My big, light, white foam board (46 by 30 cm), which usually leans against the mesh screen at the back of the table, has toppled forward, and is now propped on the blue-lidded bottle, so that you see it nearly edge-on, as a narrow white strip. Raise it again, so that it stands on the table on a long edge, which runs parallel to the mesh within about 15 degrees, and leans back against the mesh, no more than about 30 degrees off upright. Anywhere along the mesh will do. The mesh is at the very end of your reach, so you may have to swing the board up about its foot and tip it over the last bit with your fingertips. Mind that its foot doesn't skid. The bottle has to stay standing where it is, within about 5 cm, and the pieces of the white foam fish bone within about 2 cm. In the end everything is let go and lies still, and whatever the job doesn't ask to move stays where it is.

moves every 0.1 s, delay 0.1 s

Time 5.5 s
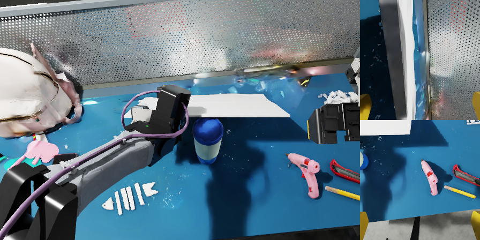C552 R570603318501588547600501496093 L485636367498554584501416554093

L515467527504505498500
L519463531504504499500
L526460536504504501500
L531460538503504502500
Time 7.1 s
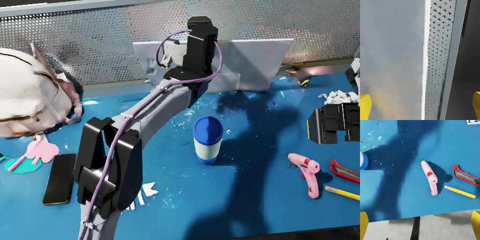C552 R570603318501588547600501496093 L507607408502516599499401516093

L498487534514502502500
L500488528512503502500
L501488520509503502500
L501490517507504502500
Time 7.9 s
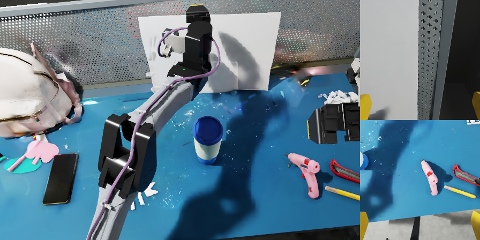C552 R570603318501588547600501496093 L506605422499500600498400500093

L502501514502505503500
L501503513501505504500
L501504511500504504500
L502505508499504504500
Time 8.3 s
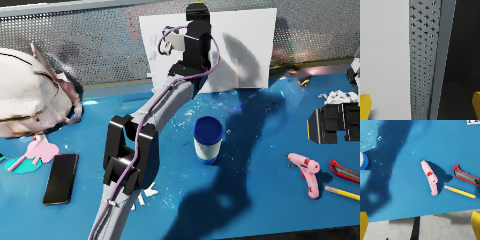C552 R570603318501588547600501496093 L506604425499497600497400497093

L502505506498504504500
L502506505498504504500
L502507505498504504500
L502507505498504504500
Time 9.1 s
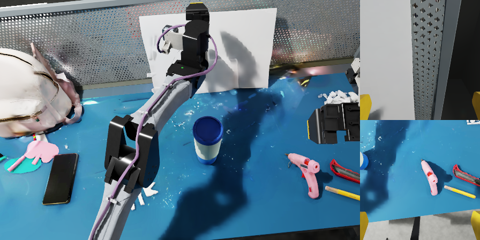C552 R570603318501588547600501496093 L506605426502498600500400498093

hold
hold
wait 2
L500495487499499500500
L500492475498499500500
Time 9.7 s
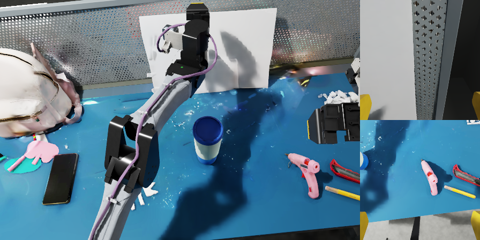C552 R570603318501588547600501496093 L507606426503499600501400499093

L499483451495499499500
L499452430499499496500
L500422419504499493500
L498412419506497491500
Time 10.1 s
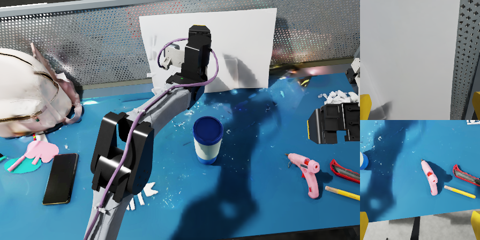C552 R570603318501588547600501496093 L507617414505516599509402516093

L493430436505495492500
L489462452501494494500
L488490472498494497500
L488505484496494498500
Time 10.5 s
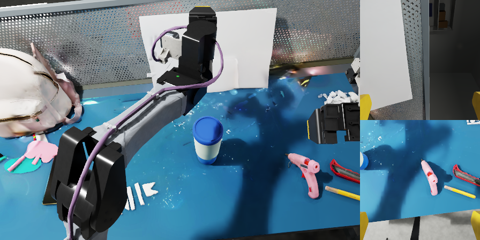C552 R570603318501588547600501496093 L508594396507509599503400509093

L489501489497495498500
L490493490500496497500
L491491490501496497500
L491490490501496497500
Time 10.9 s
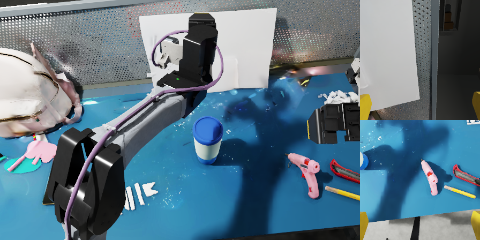C552 R570603318501588547600501496093 L507598395506513599504401513093

L492488491502496497500
L494485492502497497500
L497487494502499498500
L499495497
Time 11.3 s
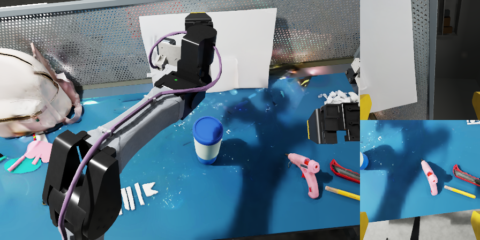C552 R570603318501588547600501496093 L505595393503512599501401512093

L501503500
L502507502
L502506502
L502506502
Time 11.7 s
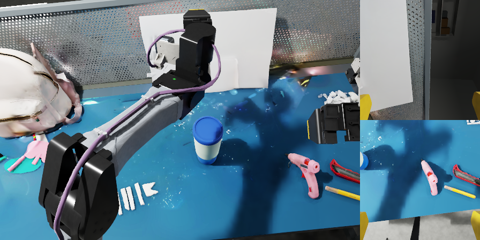C552 R570603318501588547600501496093 L505594392503511599500401511093

L502505502
L502505502
L502505502
L502505502
L502504502
L502504502
L501504502
L502504502
L501504502
L502504502
L501504502
L501503501
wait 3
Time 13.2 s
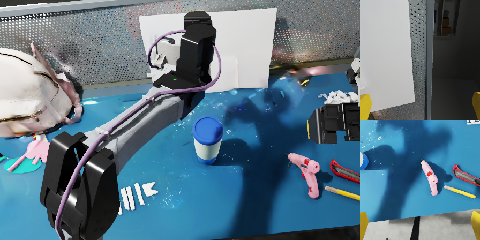C552 R570603318501588547600501496093 L505595393503512599501401512093

done
